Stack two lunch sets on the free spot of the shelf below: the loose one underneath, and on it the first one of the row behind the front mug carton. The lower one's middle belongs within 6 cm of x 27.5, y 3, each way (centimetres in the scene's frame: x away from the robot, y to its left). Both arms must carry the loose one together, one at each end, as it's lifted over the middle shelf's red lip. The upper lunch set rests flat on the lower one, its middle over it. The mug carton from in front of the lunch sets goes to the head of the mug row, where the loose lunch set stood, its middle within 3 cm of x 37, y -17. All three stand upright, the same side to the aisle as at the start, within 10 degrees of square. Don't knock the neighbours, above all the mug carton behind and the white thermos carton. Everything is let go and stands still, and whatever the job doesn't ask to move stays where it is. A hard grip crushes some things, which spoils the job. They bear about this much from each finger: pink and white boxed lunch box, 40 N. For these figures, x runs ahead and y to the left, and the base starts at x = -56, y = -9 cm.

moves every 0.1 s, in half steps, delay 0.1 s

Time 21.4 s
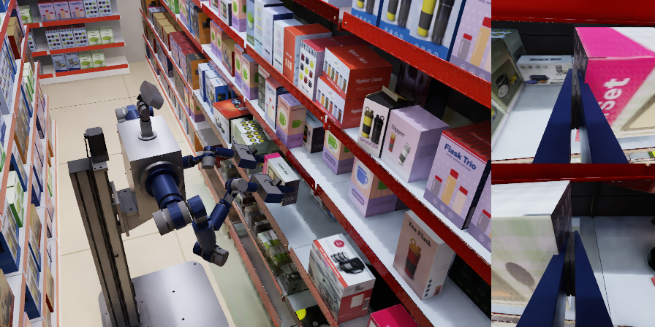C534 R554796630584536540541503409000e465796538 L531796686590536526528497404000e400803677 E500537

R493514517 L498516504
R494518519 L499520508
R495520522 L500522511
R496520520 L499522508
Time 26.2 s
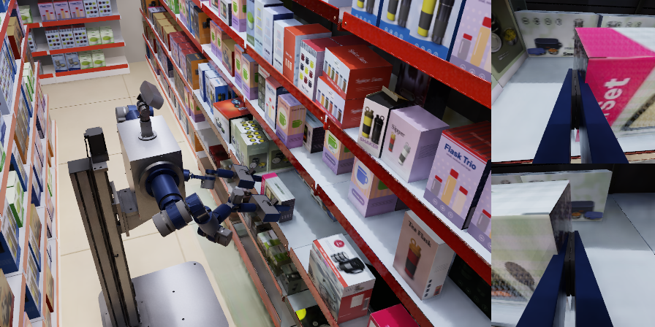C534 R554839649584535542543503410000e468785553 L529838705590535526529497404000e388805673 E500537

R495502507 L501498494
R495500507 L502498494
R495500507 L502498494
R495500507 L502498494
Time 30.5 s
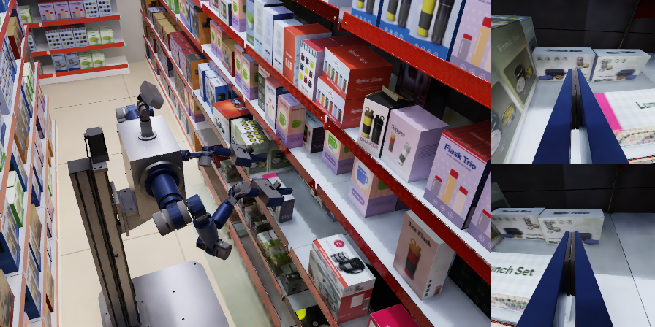C534 R555811647582533547549505413000e468793543 L527810711592533521524494403000e386801701 E500537

R496474514501496498500 L501476503501504498500
R496474514 L501476503
R497482507503498499500 L501482503
R496482509 L501482503499502497500
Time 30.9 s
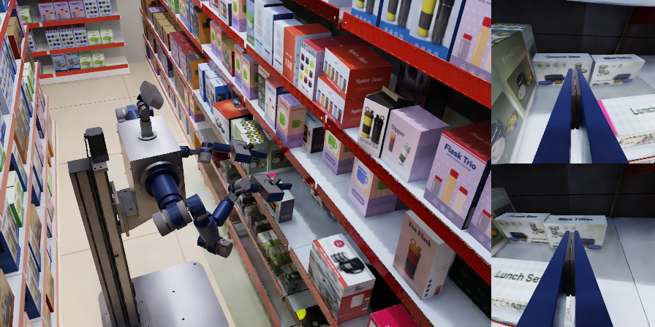C534 R554806650581532549550505414000e469792544 L527805712593532519522494403000e386799705 E500537

R497476512501496498500 L501476503
R497474512 L501474503501504498500
R497474512503496499500 L502474505502504496500
R496474514 L501474503
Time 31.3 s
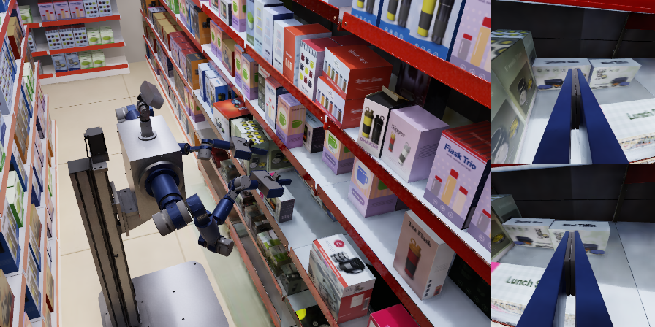C534 R553801652580531551552506415000e470791545 L528800712594530517520494402000e387798708 E500537

R497474512501498498500 L501474503499502497500
R496474514501496498500 L501474503499504497500
R497476512 L501476503
R497476512503498499500 L501476503501504498500
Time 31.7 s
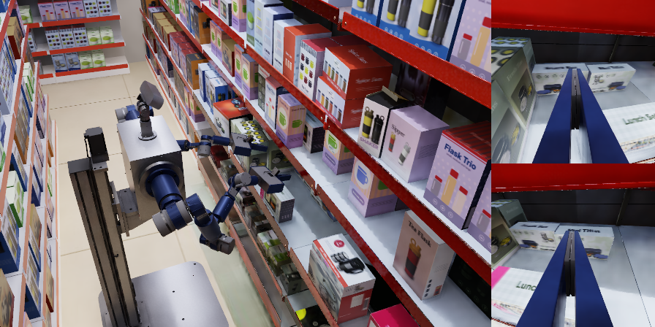C534 R553796654579530554554506416000e471790546 L528795713595529515518493402000e387796712 E500537

R496474514503496497500 L501476503
R496474514 L500474504501502498500
R497474512501498498500 L501474503499504497500
R495474511501496498500 L501474503
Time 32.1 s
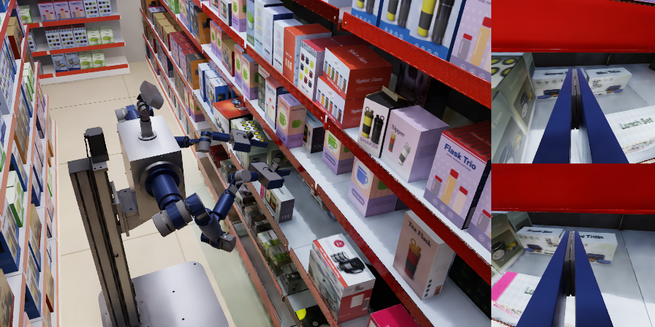C534 R552790657578528556556506418000e472788547 L528789713595527513515493401000e388793715 E500537

R495474511 L501474503501502498500
R496474514503498499500 L501474503502502496500
R496474514503496499500 L501476503499504497500
R497476512 L501476503
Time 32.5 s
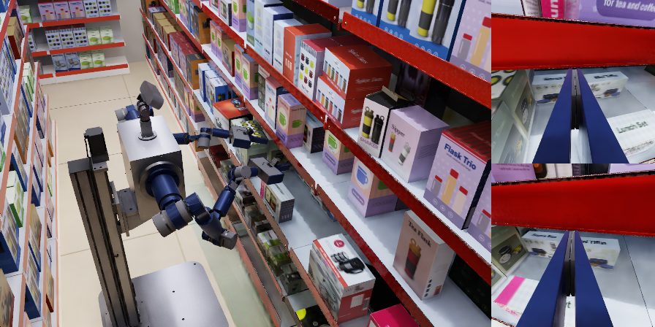C534 R551785659577526558558507419000e473787549 L528784714596526511513493401000e388791719 E500537

R497474512501498498500 L501474503501502498500
R497474512503496497500 L503474503501504498500
R497474512 L501474503
R496474514 L500474504501502498500
